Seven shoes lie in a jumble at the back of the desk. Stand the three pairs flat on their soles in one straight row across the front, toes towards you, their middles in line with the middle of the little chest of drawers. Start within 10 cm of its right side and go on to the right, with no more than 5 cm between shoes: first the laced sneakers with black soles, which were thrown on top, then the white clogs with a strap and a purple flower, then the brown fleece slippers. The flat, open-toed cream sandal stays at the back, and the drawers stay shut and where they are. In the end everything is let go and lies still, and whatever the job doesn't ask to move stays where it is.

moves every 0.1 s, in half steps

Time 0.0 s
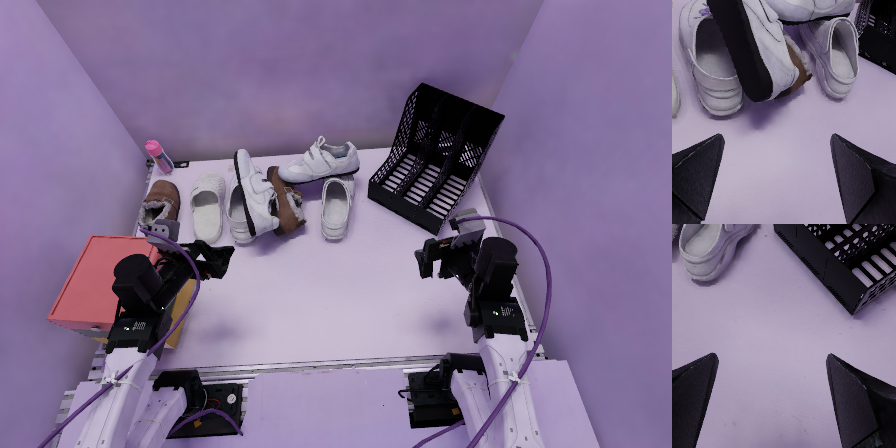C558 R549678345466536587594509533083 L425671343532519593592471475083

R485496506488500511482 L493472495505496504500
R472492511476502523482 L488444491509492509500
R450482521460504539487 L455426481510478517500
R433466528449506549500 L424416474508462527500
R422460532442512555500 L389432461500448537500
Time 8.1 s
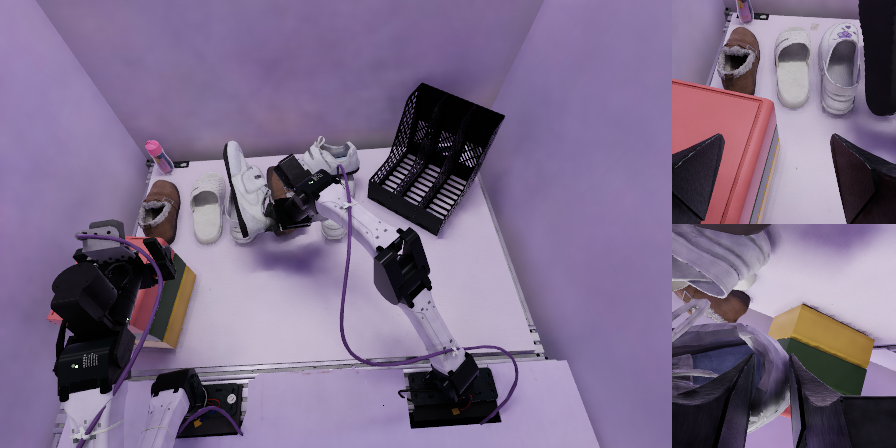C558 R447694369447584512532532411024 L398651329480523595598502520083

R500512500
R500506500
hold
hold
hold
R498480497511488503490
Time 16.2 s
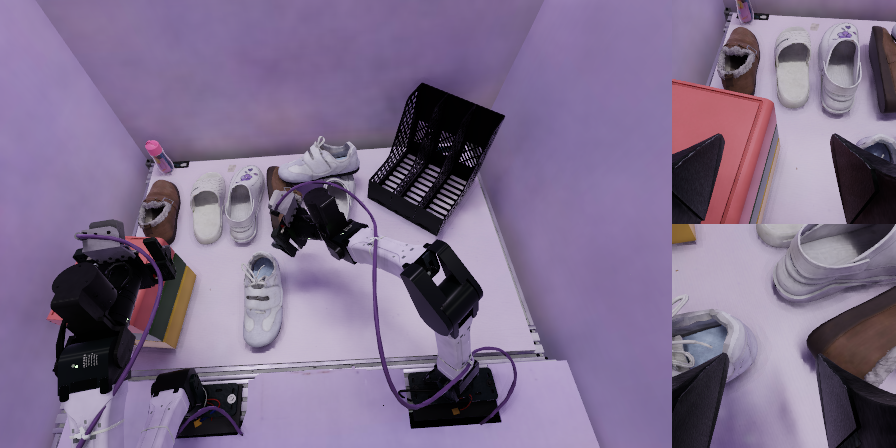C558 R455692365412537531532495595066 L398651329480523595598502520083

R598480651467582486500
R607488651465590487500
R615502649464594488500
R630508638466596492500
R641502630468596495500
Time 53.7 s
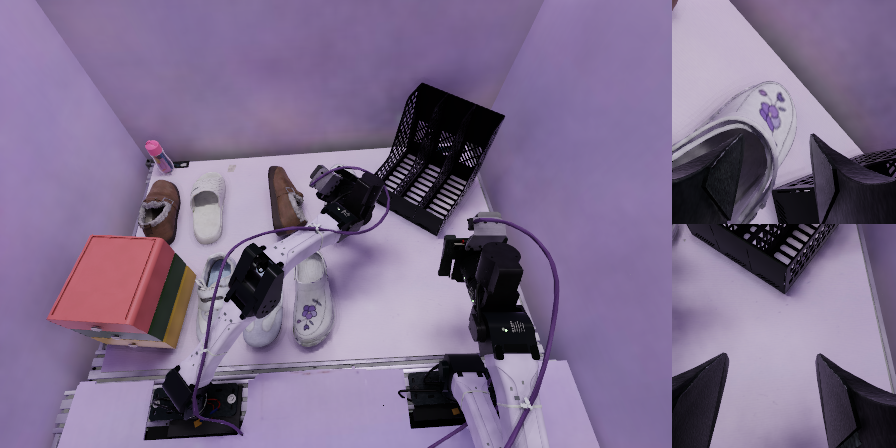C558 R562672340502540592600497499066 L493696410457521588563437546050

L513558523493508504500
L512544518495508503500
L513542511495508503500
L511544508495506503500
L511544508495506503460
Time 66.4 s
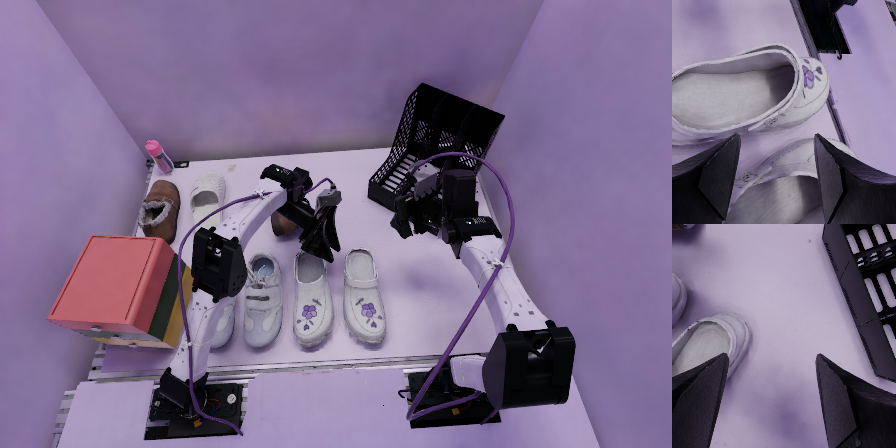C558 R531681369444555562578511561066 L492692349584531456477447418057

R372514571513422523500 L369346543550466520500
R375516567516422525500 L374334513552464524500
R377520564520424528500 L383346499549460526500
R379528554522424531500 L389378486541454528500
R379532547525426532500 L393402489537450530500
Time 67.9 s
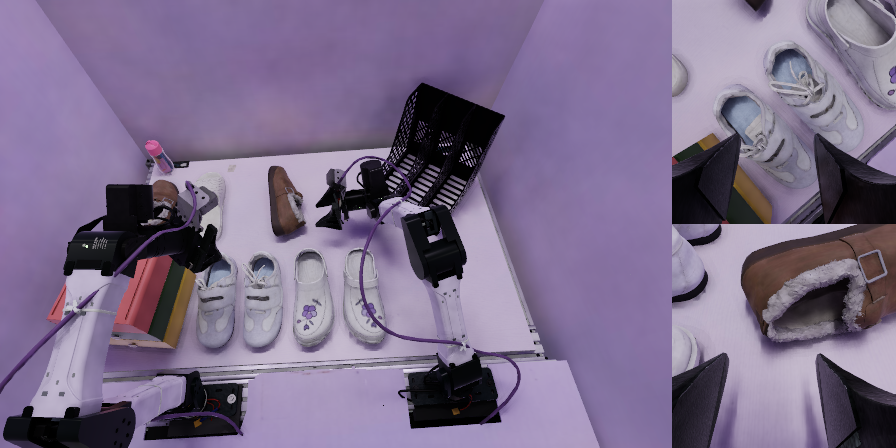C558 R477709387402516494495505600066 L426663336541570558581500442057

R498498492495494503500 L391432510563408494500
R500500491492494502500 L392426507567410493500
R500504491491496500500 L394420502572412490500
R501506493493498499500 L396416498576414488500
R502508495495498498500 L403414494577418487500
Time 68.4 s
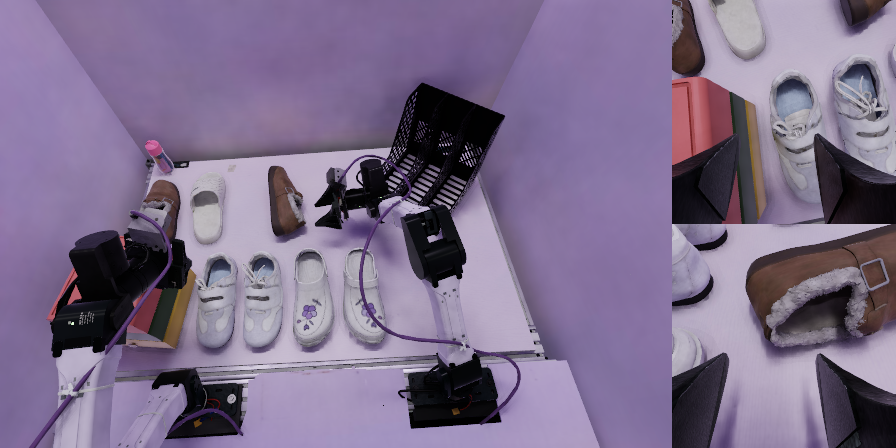C558 R477707386401515492493506600066 L407663330504552585599509489057

R501508497 L408410492577424487500
R501506497 L435412502565446489500
R502504499 L456416511552464491500
L477420517541480495500
L485428515535488497500
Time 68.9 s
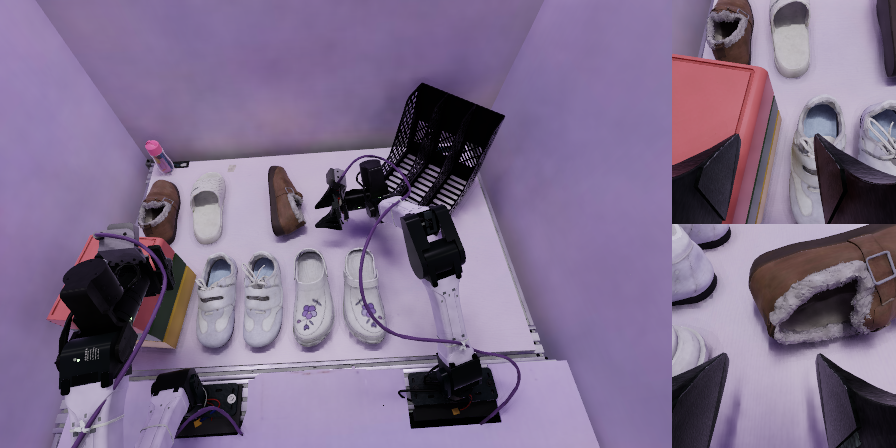C558 R477708386402515491492509599066 L399659327483537592599506516057

L489432513533490498500
L492434511531492499500
L494436510530494500500
L496446509526496502500
L498458508519500501500
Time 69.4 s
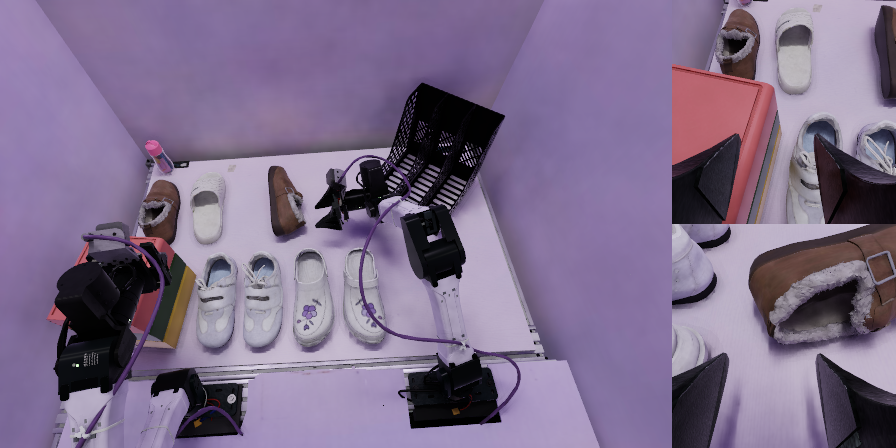C558 R477708386402515491492508599066 L398654328480528594598503520057

L499470507513500502500
L500482504507502501500
L502490503
L503496501
hold
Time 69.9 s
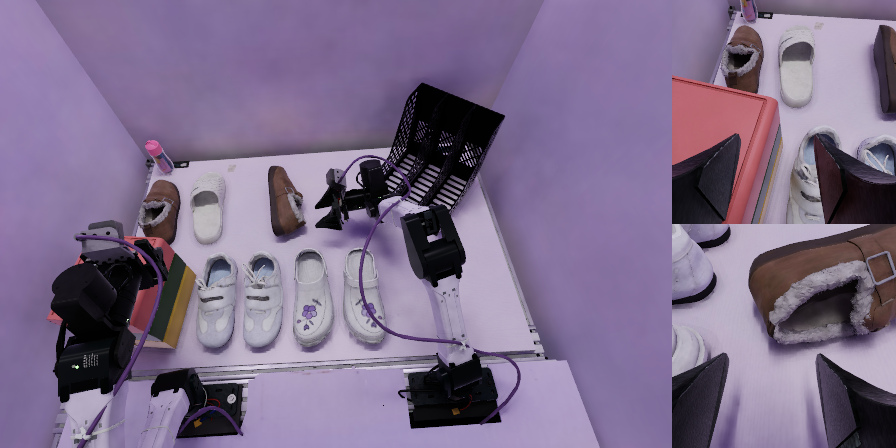C558 R477708386402515491492508599066 L397651329479523595598502521057

L504500500
L504500500
hold
hold
hold
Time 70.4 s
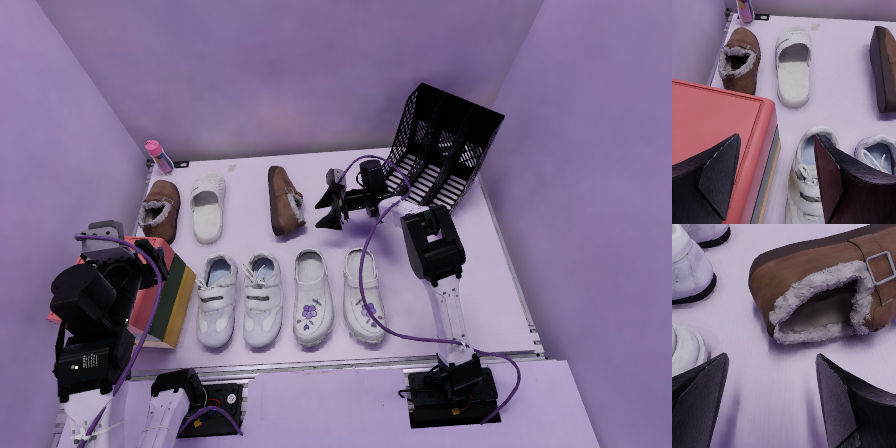C558 R477708386402515491492508599066 L397651329480523595598502520057

L499504498
L499504498
L499504498
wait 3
R478508498499502503500
R457516497497504506500
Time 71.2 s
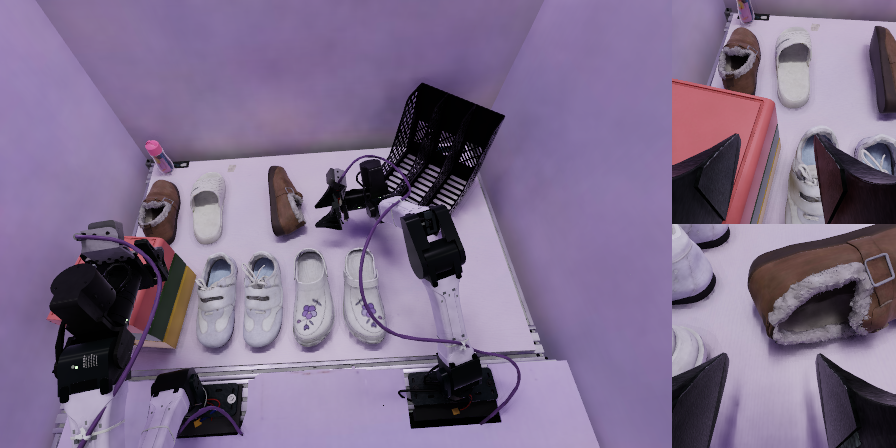C558 R476708386401515492492507599066 L397651329480523595598502520057

R442524495496504505500
R434538493495504503500
R431546488493502499500
R436542492495502498500
R450532500
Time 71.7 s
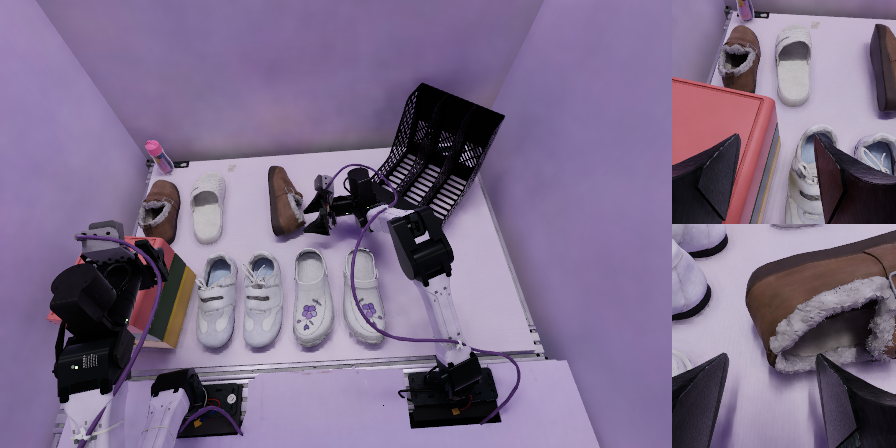C558 R467713384401513491492509599066 L397651329480523595598502520057

R458520507
R470512508
R476510506
R480510504
R482512505
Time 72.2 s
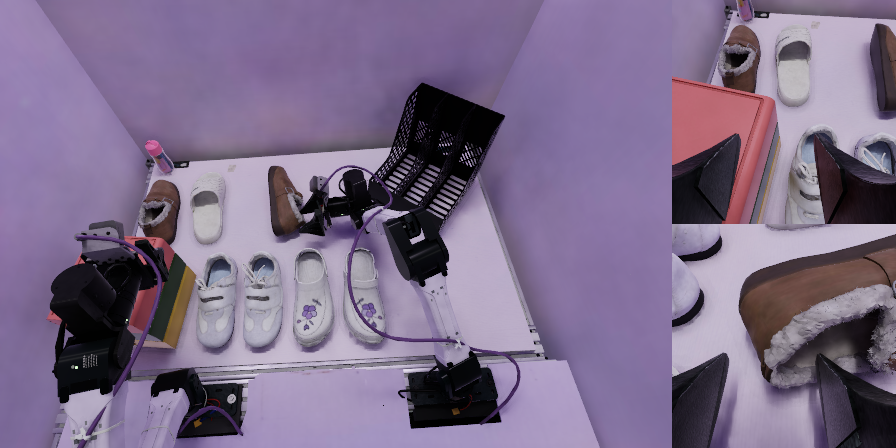C558 R464714385401513492493508599066 L397651329480523595598502520057

R484512504498504501460
R483512503498502501460
R485512502498502501460
R484514500497502499472
R486512499497502499476
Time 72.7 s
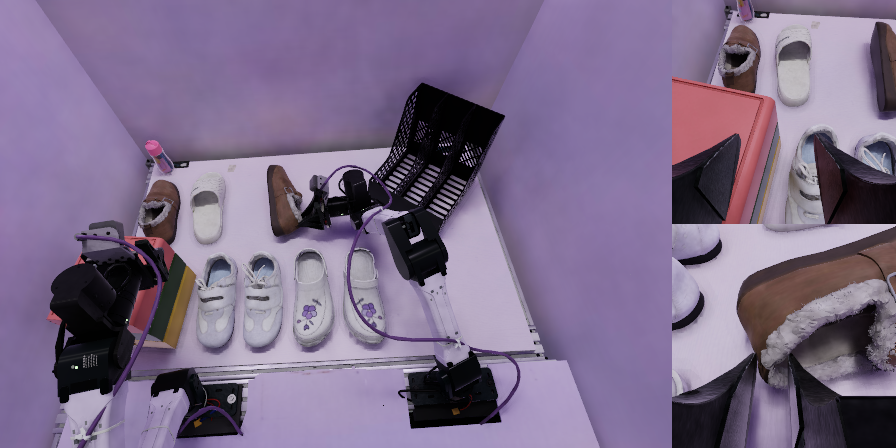C558 R464714385401512492493510599022 L397651329480523595598502520057

R487512501502500499478
R492508502503502498481
R494508501503502498481
R496508500503502498481
R498494501
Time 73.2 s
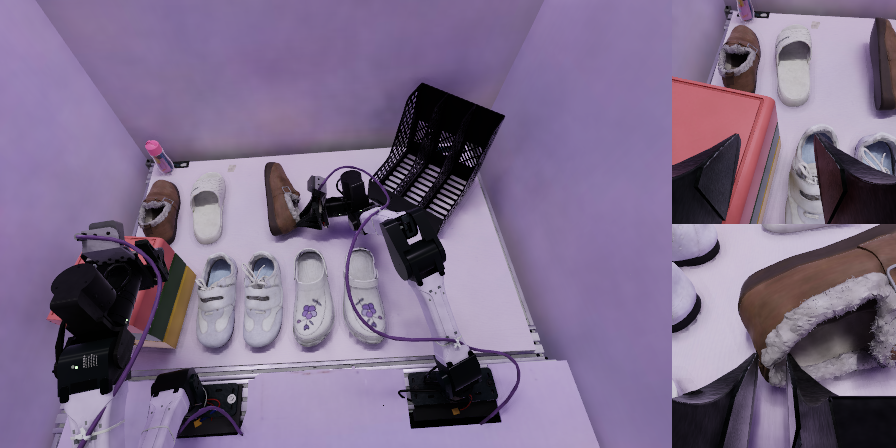C558 R462714385401512493494509599020 L397651329480523595598502520057

R500482500
R502464499
R501444497
R503422496
R503402496
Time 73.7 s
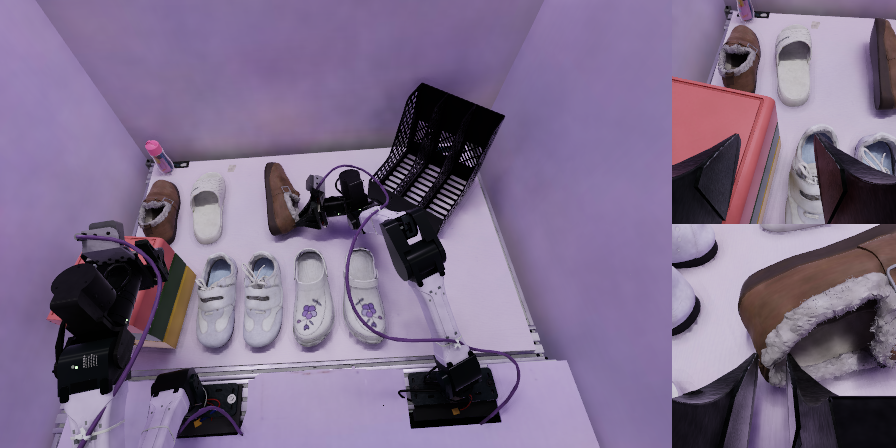C558 R462714385401514494496512599020 L397651329480523595598502520057

R505404497
R506408499506496506490
R506410499512494509490
R507412501513494511490
R507412501513494511490
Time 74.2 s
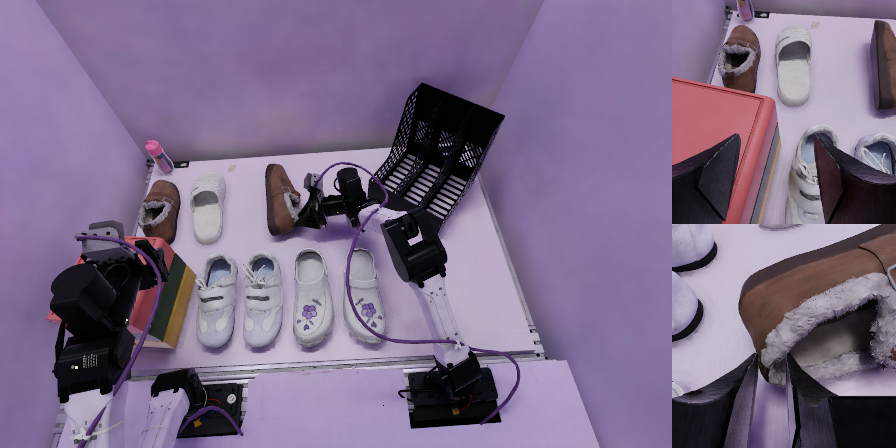C558 R462713385402517495498516599020 L397651329480523595598502520057

R507410501513494511490
R505412502513494511490
R505416502516494512490
R503428501516494512490
R501452502514494508490
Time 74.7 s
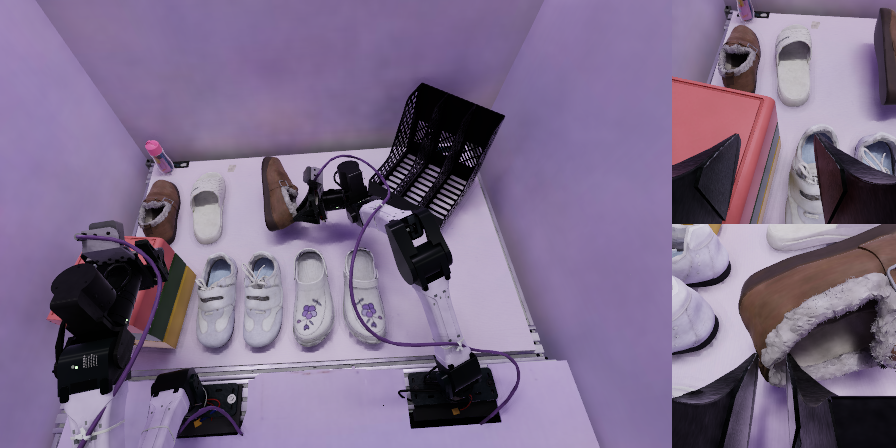C558 R461703383401514493494512599020 L397651329480523595598502520057

R500482504507498505490
R501504506
R502516508
R502518508
R503518505
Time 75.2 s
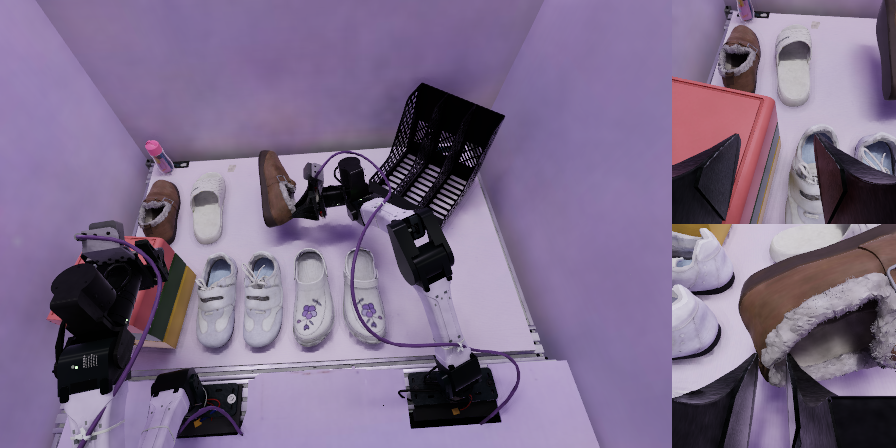C558 R461700384401512492493508599020 L397651329480523595598502520057

R502518503
R499518503
R499518503
R498518501
R498518501
R498518501
R500516500
R500516500
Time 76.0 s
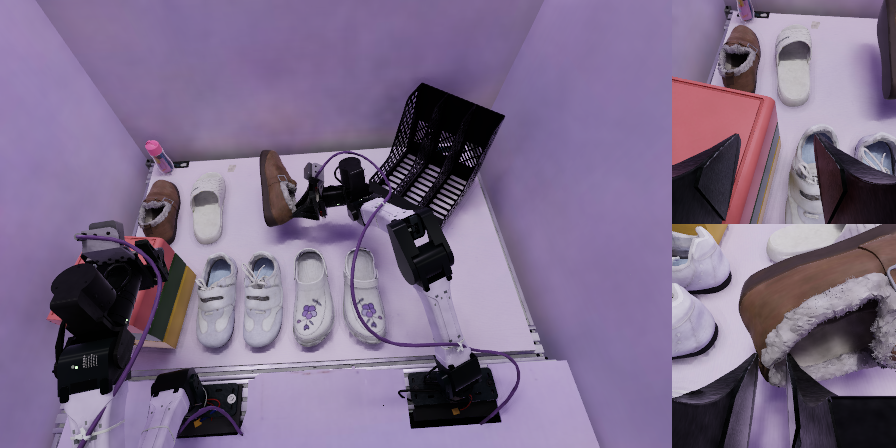C558 R461701384401512493494509599020 L397651329480523595598502520057

R499512498
R499506498
hold
hold
hold
R504466503486508496490
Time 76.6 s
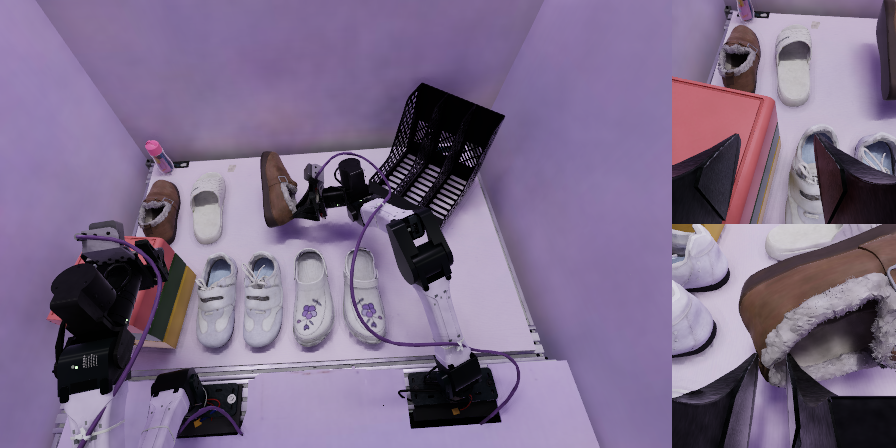C558 R462702385401512493494510599020 L397651329480523595598502520057

R505432509474518494490
R516396512455530489490
R525352511445538487490
R542308513441548489490
R557282516442556491490
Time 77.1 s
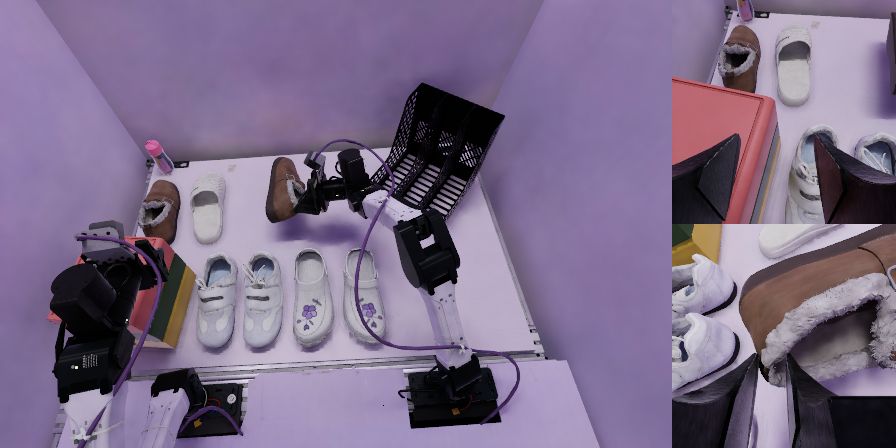C558 R464692386403522506515540590020 L397651329480523595598502520057

R574276514447562495490
R585286508451564498490
R591300495455562502490
R591308483457560505490
R595312470460560511490
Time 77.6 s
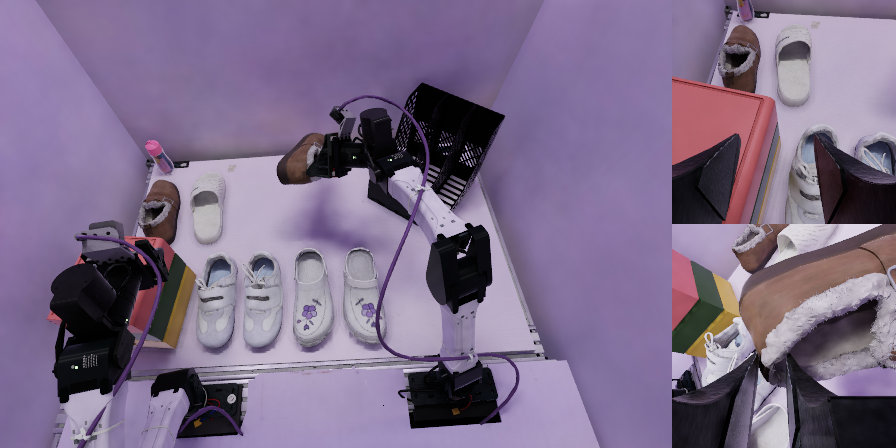C558 R478658390410528534544560566020 L397651329480523595598502520057

R598310459462562514490
R610318443460564518490
R618326432457568522490
R621366426448570522490
R621406421441572521490
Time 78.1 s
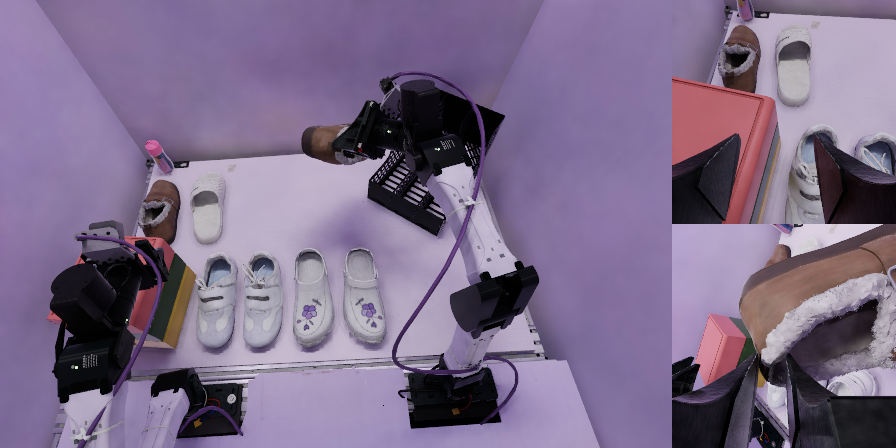C558 R497630382425532559556577530020 L397651329480523595598502520057

R610468427432568517490
R600518433424564512490
R590566440419560506490
R583598444414558502490
R588624444414556493490
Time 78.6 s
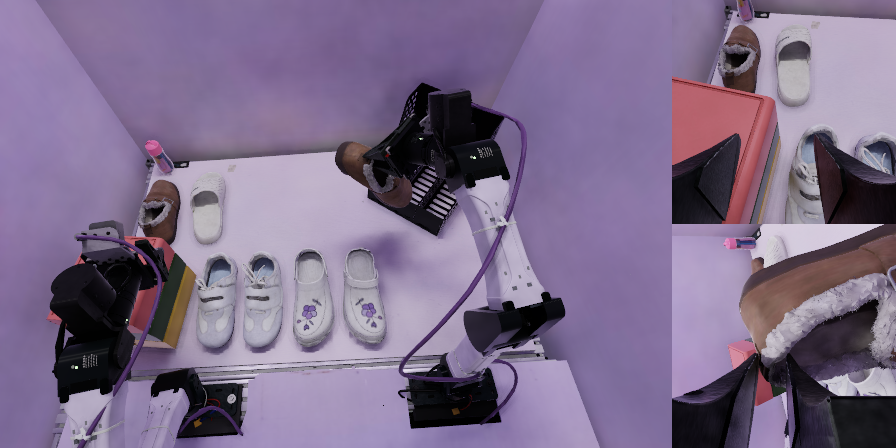C558 R513635374446555564554580476020 L397651329480523595598502520057

R595640440414556486490
R611644436420556476490
R623642429425554468490
R635632422430552465490
R644622417433550462490
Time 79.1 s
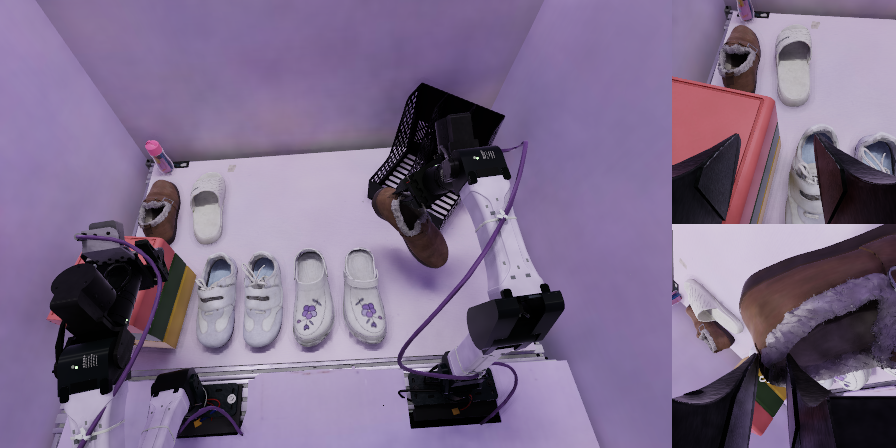C558 R533662368474586544549551430020 L397651329480523595598502520057

R649610410437550462490
R652600404439550461490
R644590406443554468490
R636578408448560472490
R611564424454562480490
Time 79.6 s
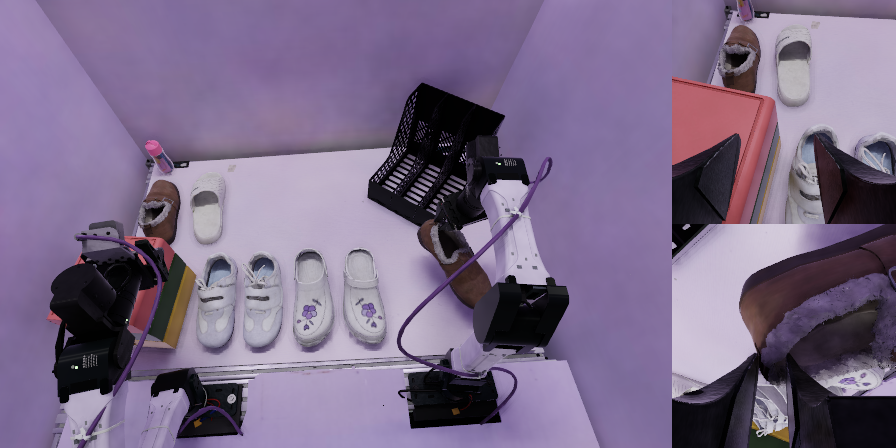C558 R560680360500597523530522407020 L397651329480523595598502520057

R589558437460562486490
R561552450466558492490
R545558454467556498490
R533562461466552501490
R525564463467548502490
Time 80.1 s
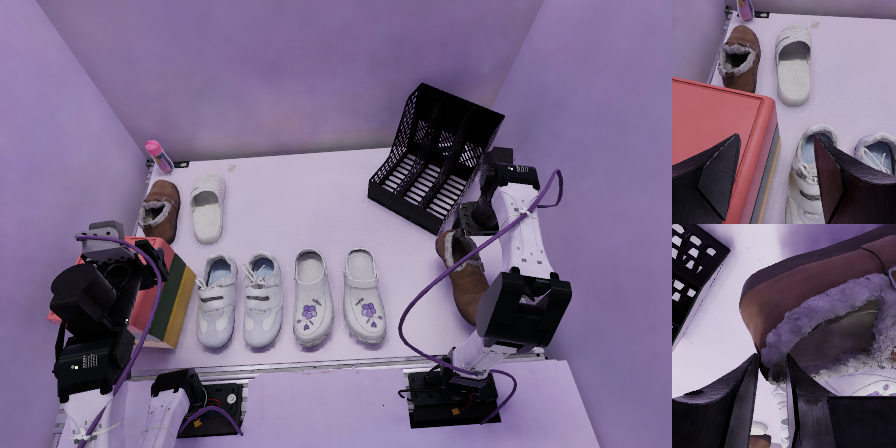C558 R570688359507599514500514401020 L397651329480523595598502520057

R517564465467542502490
R512564464468538504490
R509560467469530501490
R507558471471522502490
R504552475473514501490
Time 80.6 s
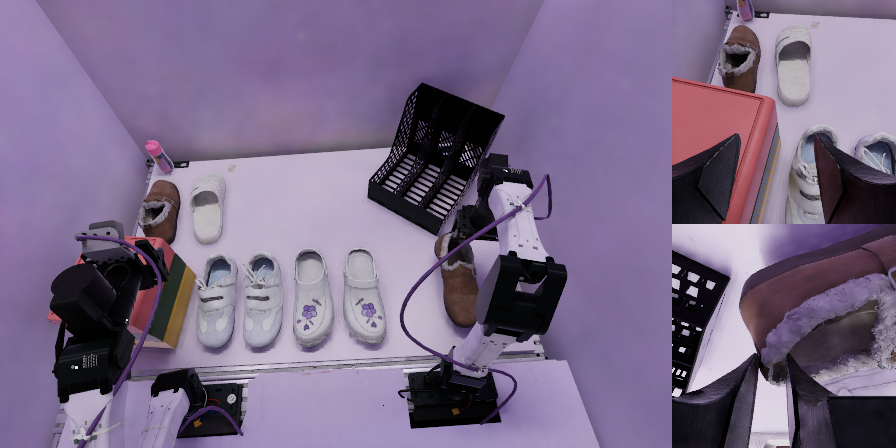C558 R572697362506599509485510402020 L397651329480523595598502520057

R502550474475510500490
R500546470475508500490
R498542467475506500490
R498540464475506500490
R497538463474506498490
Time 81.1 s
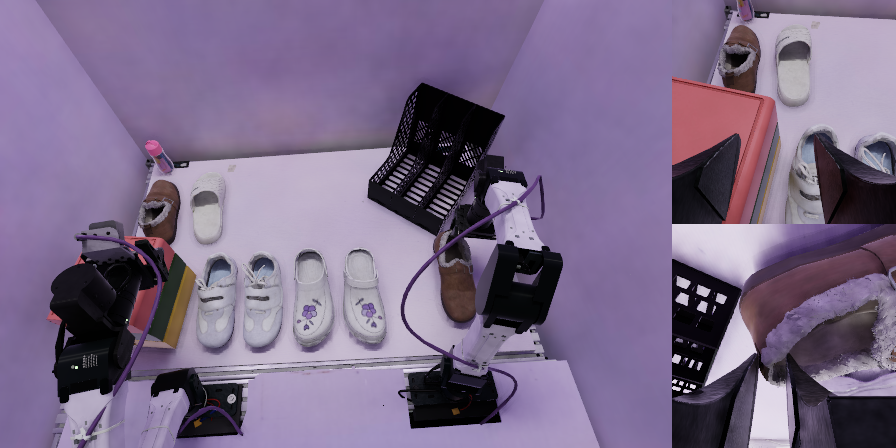C558 R573702367507599509483510402020 L397651329480523595598502520057

R497538458472506499490
R496536456472506499490
R495534455472506499490
R495532455472504499490
R493528451472504499490
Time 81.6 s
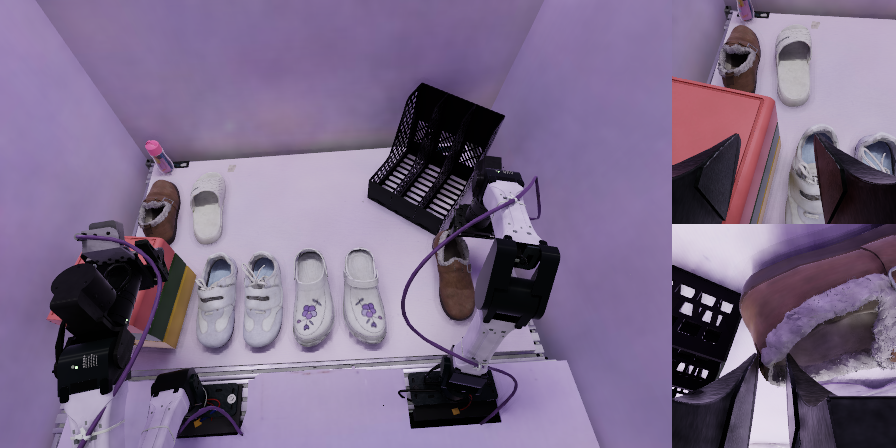C558 R573705369507599509482510402020 L397651329480523595598502520057

R494524448472504499490
R493522447472504499490
R493522447472504499490
R493522447472504499490
R493520447472504499490
R494520448475502500490
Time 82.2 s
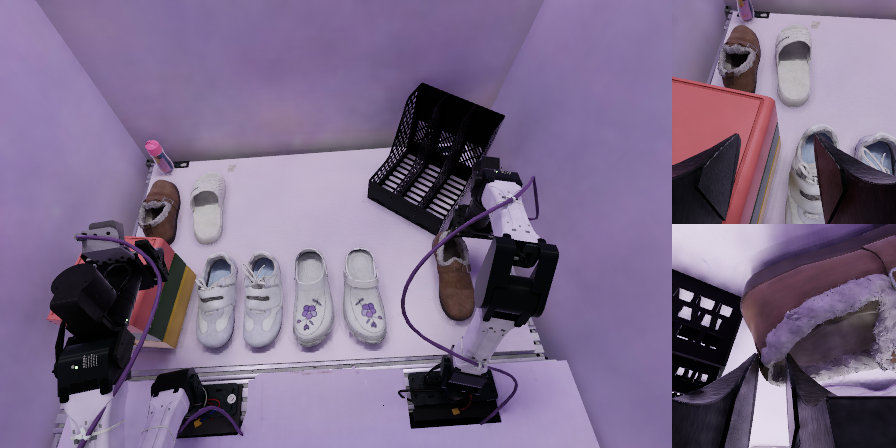C558 R573706369507599508481509402019 L397651329480523595598502520057

R495514450478502501490
R496510452479502500490
R497500465485500502490
R496496477489500501490
R497496486
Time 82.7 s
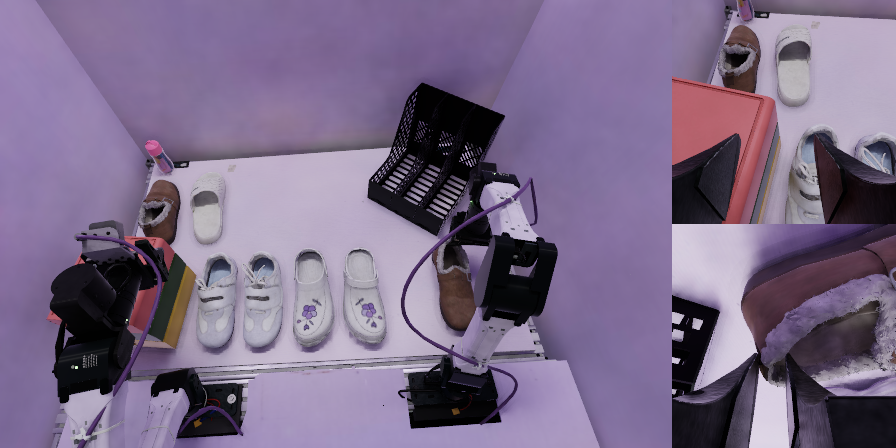C558 R573708363507600498480500402019 L397651329480523595598502520057

R499496494
R500496500
R500496504
R501496506
R501496506
R501496506
R501496506
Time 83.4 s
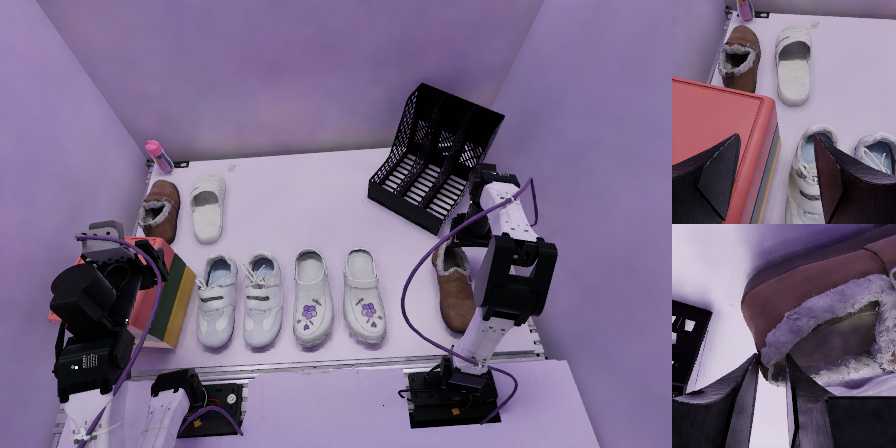C558 R572708362507600497480498402019 L397651329480523595598502520057

R501496506
R500498504
hold
hold
hold
R498500501500500500540
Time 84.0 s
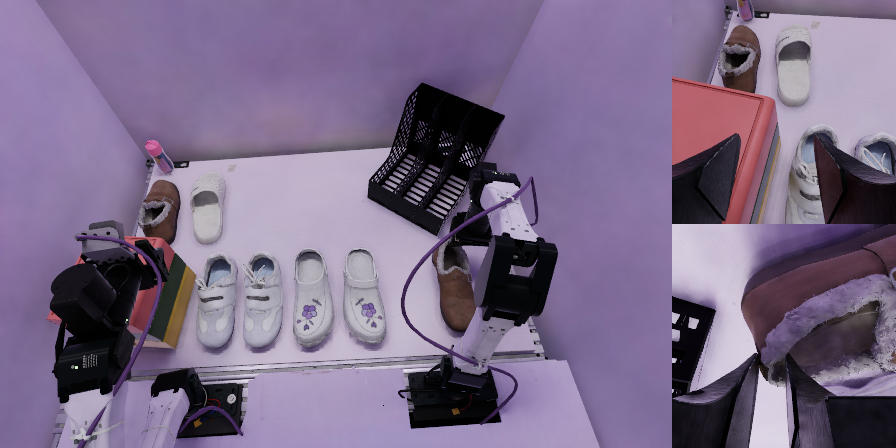C558 R572708362507600498480499402020 L397651329480523595598502520057

R499500503502500499540
R501500502502500499540
R499502503502500499528
R499502503502500499524
R499502503502500499515
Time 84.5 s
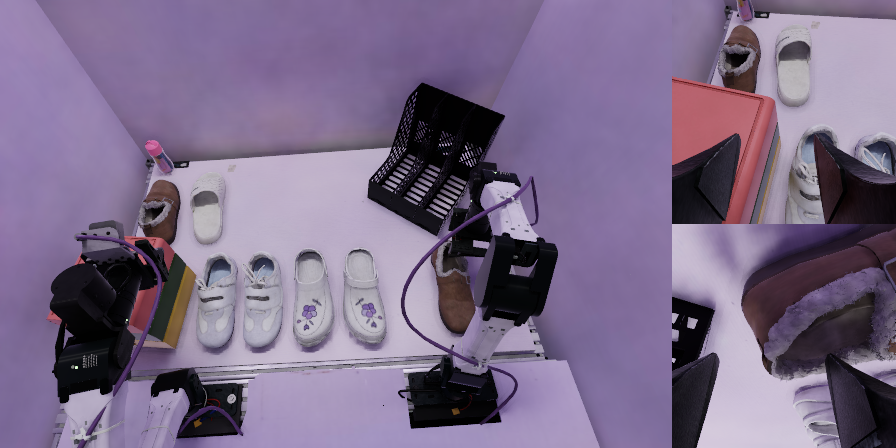C558 R572707362507600497480499402082 L397651329480523595598502520057

hold
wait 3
R510470497 L496500509494490490508
R517440493497502499500 L489502517487482477508
R526396490502498499500 L481504531480466461506
R530366483503494498500 L476516539472454449500
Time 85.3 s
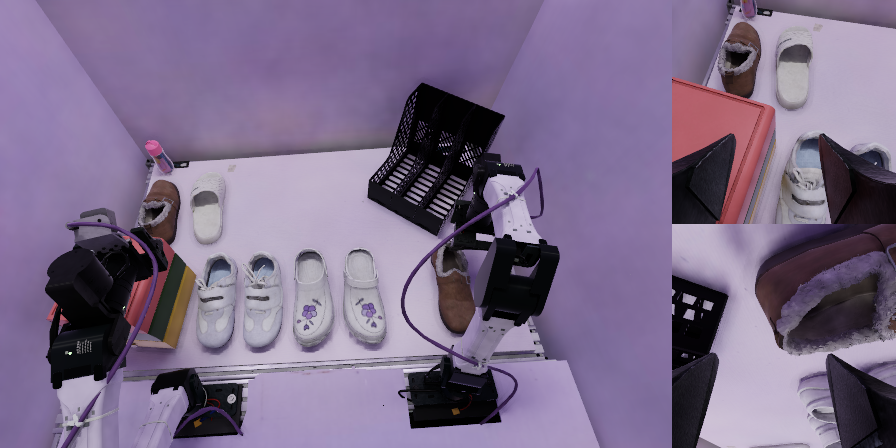C558 R573699365508600501481502402082 L396648333476529593596493527064

R517366456513472495500 L471526543468442442500
R501374433522450490500 L470530544469432440500
R482400423530432483500 L467528544473424444500
R476420429535424481500 L466526542477418451500
R477454442535420476500 L467526544482416460500
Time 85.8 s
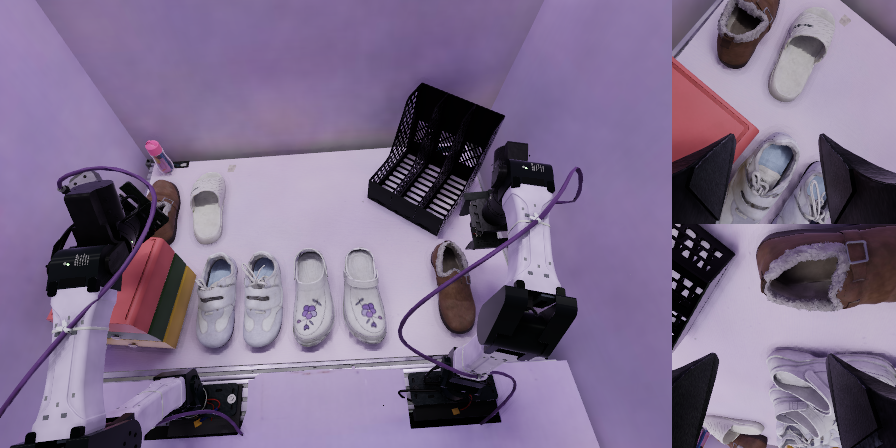C558 R572678354511597520509519402082 L391651348459554574574472561064

R476474465535418472500 L466522542487412468500
R477484479539416467500 L464522543492412477500
R479482487542416465500 L465528545494412485500
R483480491547418460500 L462540539494416494500
R485476497550420458500 L464548534492418502500
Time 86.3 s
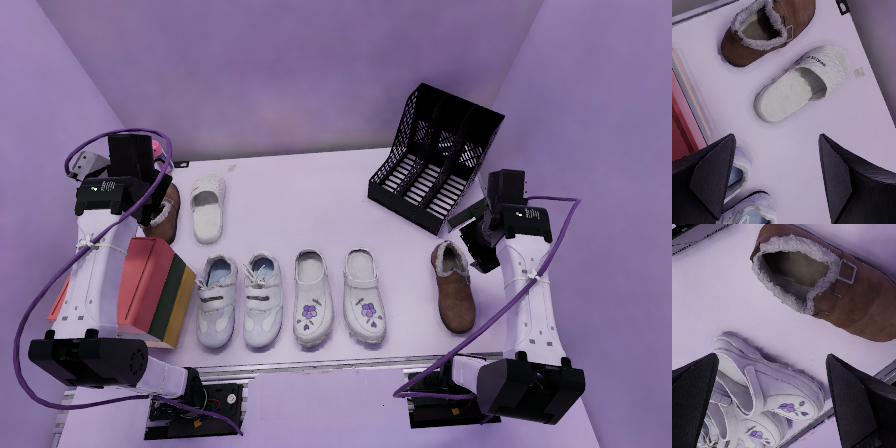C558 R567677344513589544556530423082 L388655364440563549534465587064

R485476502553422455500 L463562528488424511500
R487476505553424452500 L463568523485430518500
R487474510554428449500 L461582517482438526500
R486470512555430447500 L459586513479442532500
R488468516558434445500 L452590508477450536500
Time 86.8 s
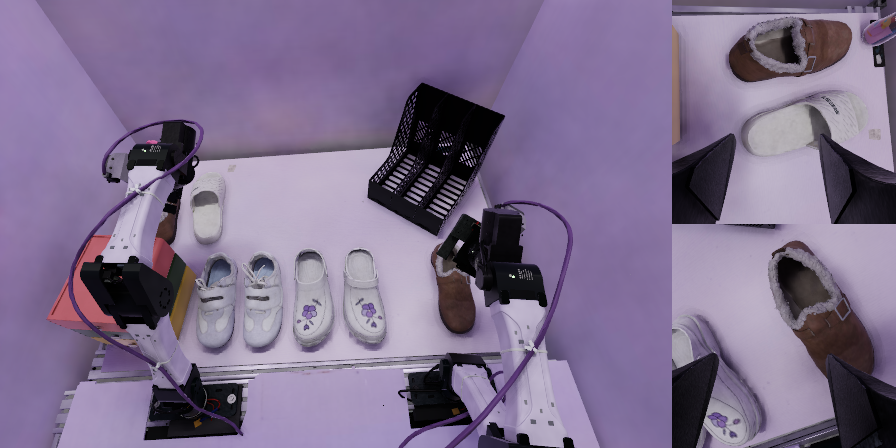C558 R564677338511570570589525462082 L384671376423561519502472596064

R488466516559436442500 L448592509476454539500
R489462517557442443500 L434596496472460536500
R488458520557448443500 L424592487471464534500
R491458525544462460500 L415578472472470527500
R494464526531476474500 L408562462473472522500
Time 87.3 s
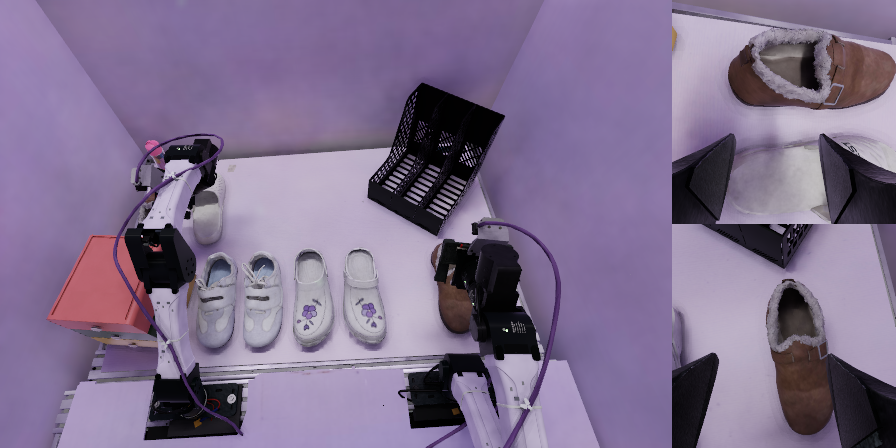C558 R563676336505547588600502493082 L375694382415553496484481597064

R495464528522486486500 L427526459478480519500
R496474525516490491500 L453500464482488517500
R494480522511492496500 L480486468483496514500
R495482519510494497500 L489480472484500513500
R495484516509496500500 L491484471482500512500
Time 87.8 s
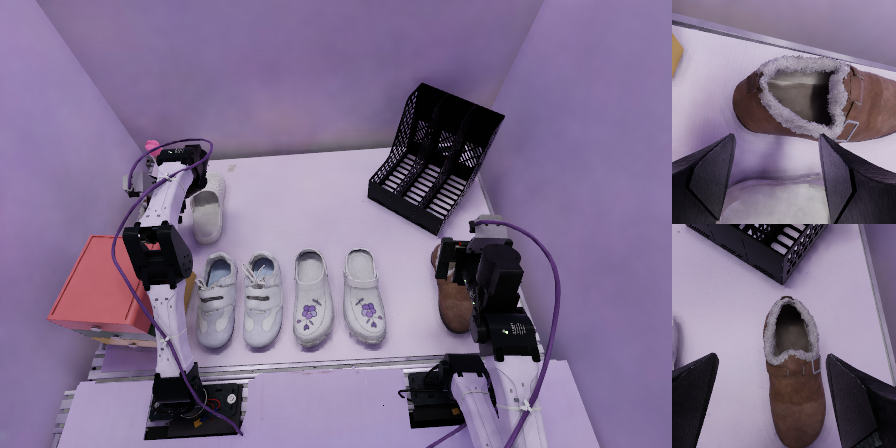C558 R563673338504542590600498497082 L368697381415551489477482596064

R495488512507496501500 L491486471482502512500
R496490505505498502500 L493488472483502510500
R498496501 L495492478486502508500
L498496480489500504500
L502496487492500502500
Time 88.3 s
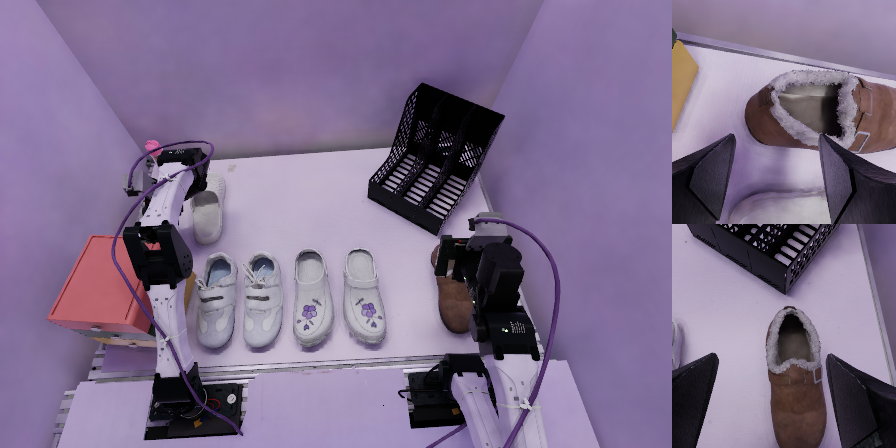C558 R562671340502540592600498499082 L366696378412545486478488597064

L503498494
hold
L504500503
L503500505
L501500506
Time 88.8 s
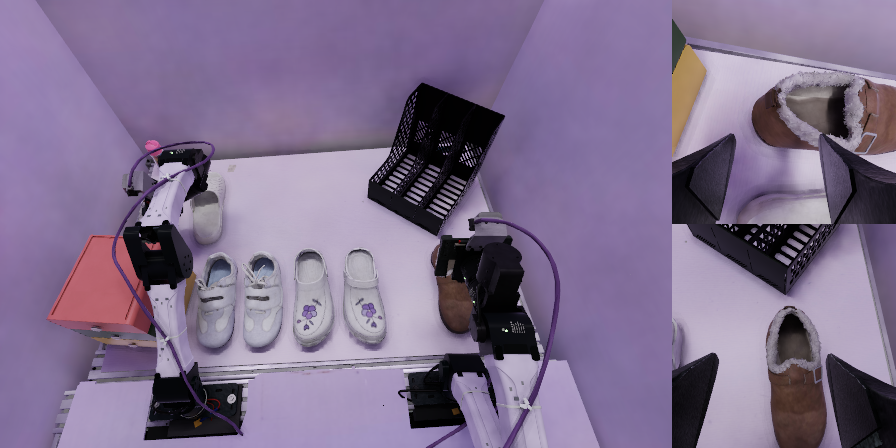C558 R562671340502540592600498499082 L367696377412545485478489597064

L500500504
L500502504
L501506502
L501506502
L501506502
L501506502
L501504502
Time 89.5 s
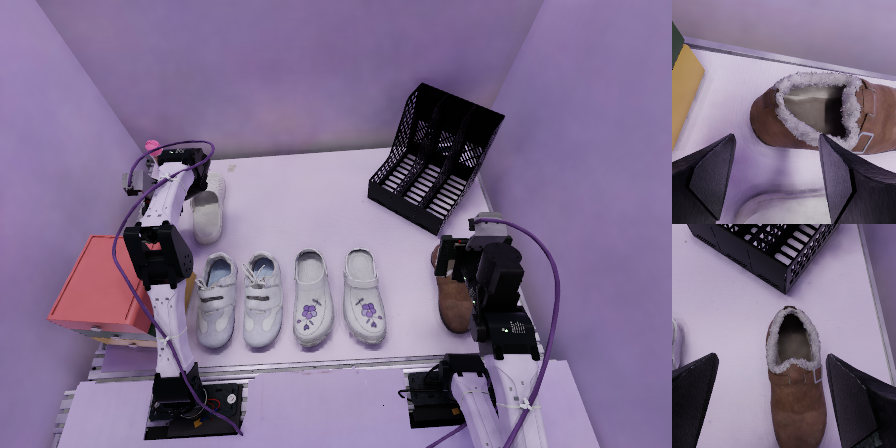C558 R562672340502540592600498499082 L367695377412545485478489597064

hold
hold
hold
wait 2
L484520495501500497500
L467538491503498496500
